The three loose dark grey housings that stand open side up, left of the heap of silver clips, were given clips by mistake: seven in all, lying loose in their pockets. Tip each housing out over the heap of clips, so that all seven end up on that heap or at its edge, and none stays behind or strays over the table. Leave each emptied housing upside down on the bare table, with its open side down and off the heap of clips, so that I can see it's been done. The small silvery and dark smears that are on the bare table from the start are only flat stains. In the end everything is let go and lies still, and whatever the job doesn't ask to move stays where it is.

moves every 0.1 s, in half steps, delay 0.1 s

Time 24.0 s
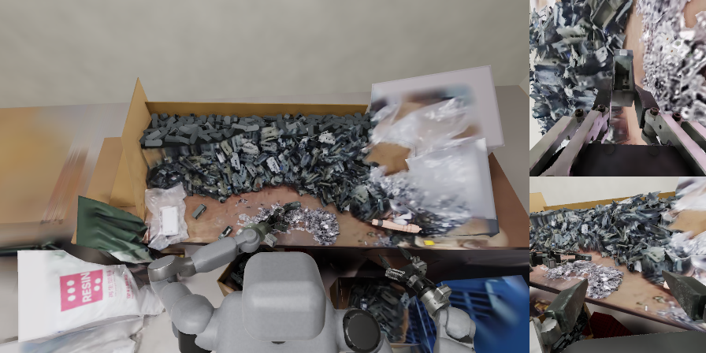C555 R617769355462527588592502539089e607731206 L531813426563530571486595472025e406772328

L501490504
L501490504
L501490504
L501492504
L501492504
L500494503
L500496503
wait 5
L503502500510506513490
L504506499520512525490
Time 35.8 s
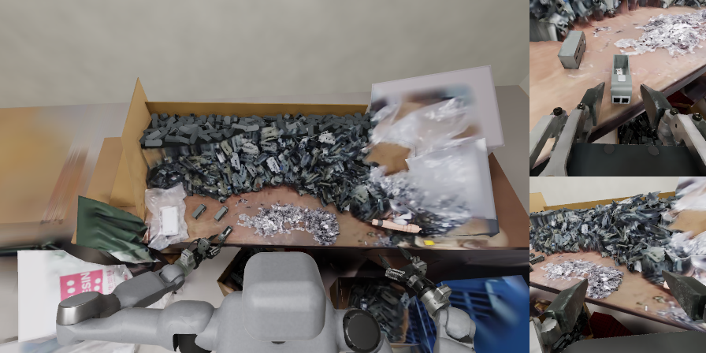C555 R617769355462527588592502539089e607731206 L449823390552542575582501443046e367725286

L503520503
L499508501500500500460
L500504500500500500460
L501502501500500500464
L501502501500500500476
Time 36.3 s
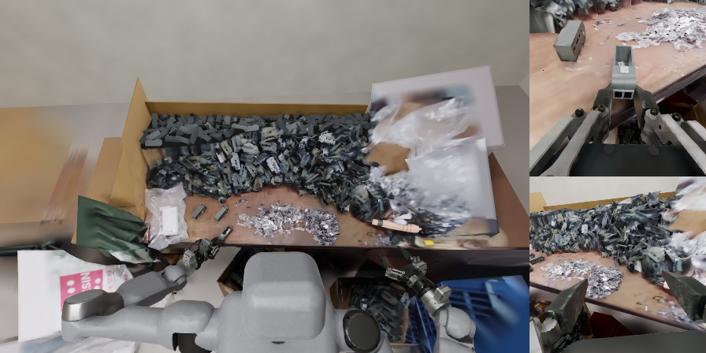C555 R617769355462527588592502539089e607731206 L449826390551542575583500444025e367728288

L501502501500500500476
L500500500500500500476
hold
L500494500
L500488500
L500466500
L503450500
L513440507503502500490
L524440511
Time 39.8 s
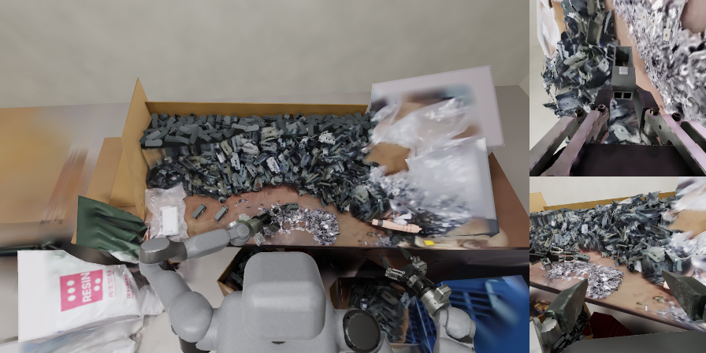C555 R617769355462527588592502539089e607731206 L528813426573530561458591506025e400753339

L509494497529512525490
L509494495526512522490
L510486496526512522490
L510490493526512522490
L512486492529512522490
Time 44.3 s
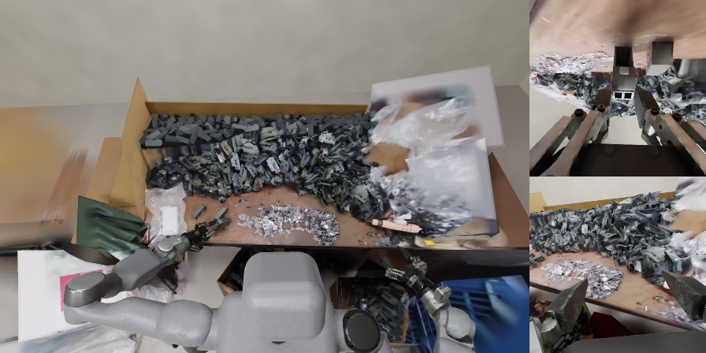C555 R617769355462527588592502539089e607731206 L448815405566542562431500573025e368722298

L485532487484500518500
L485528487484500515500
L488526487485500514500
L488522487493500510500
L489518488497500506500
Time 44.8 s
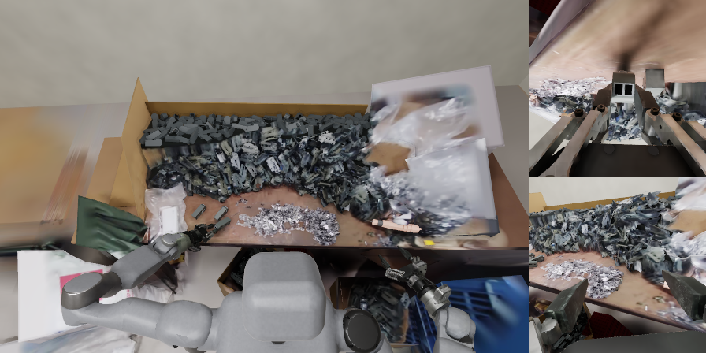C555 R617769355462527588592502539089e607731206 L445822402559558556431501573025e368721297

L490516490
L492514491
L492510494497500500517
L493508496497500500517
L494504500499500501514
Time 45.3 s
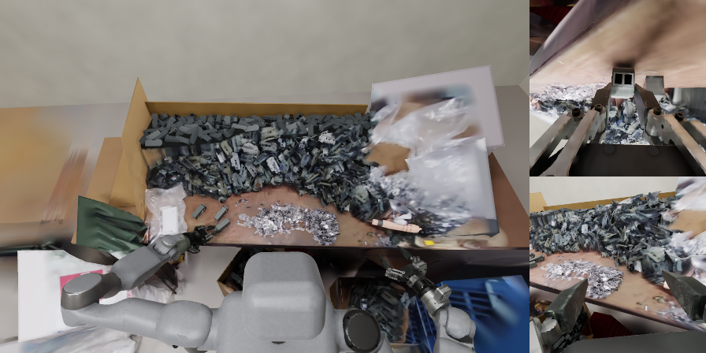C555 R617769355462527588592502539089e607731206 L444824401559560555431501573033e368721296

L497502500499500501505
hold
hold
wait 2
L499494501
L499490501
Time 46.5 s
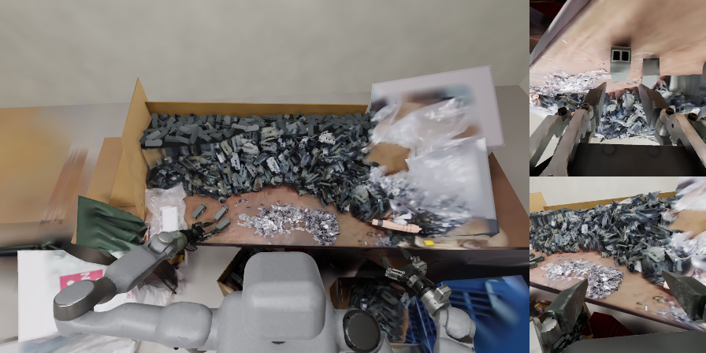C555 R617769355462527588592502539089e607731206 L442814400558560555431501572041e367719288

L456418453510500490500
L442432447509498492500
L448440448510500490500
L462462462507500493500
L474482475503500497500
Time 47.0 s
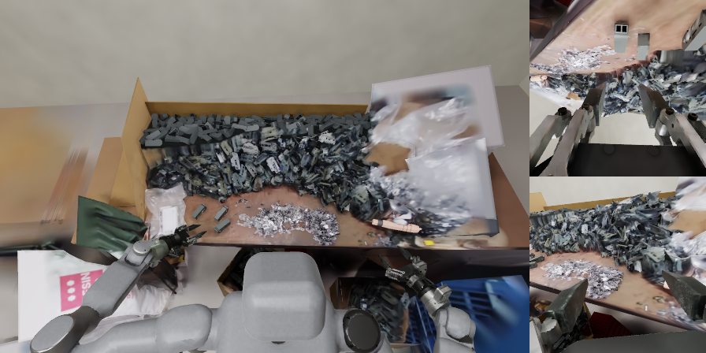C555 R617769355462527588592502539089e607731206 L431797388562551559431501572041e367715266

L492490488
L497498497
hold
hold
hold
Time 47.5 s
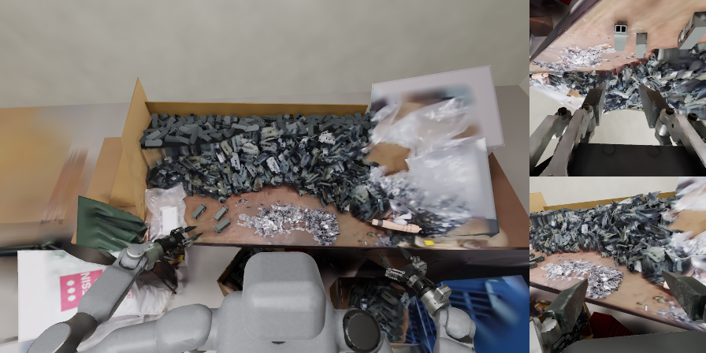C555 R617769355462527588592502539089e607731206 L429795386563550559431501573041e368714262

hold
hold
hold
hold
hold
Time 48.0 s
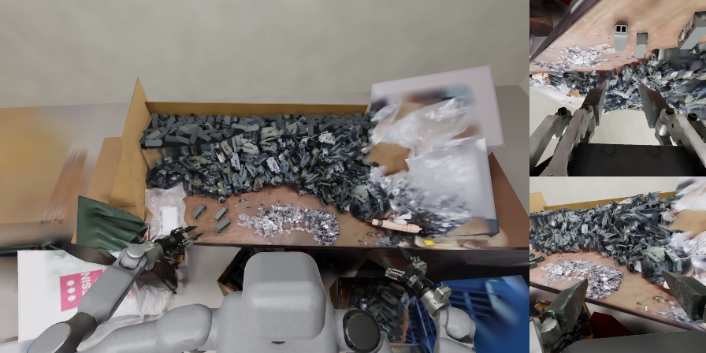C555 R617769355462527588592502539089e607731206 L429795386563550559431500573041e368714262

hold
hold
hold
hold
hold
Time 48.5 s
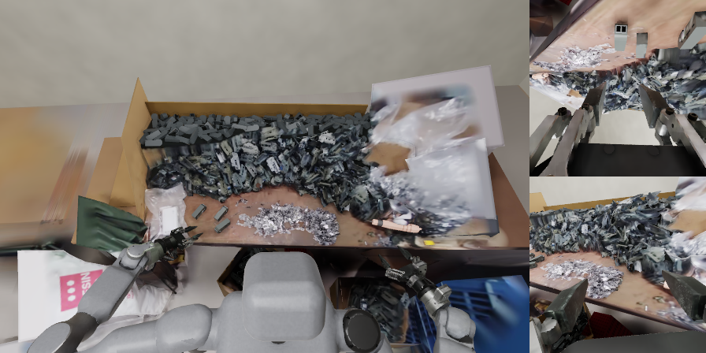C555 R617769355462527588592502539089e607731206 L429795386563550559431500573041e368714262

done
